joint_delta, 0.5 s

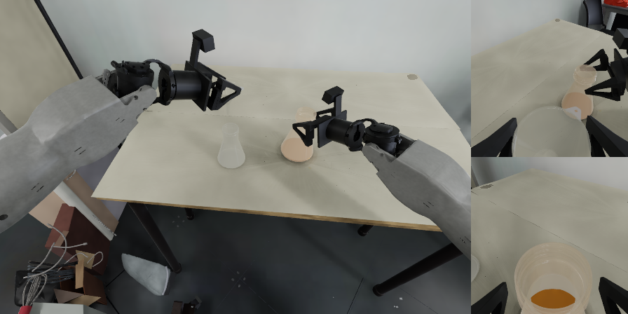R joints -29 -46 35 108 -56 -33 -5, 680 -136 133, 78 52 -35, 55 -83 0, 81. L joints 54 55 -50 -109 69 34 13, 646 83 269, 53 -78 -33, -83 -56 0, 61. Torso joints -450. Camera 161 66 560, 67 0 -74, 0 -100 -1

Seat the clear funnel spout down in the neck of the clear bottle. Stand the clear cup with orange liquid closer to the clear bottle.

R566440457584468513479501 L507503491500505495497496
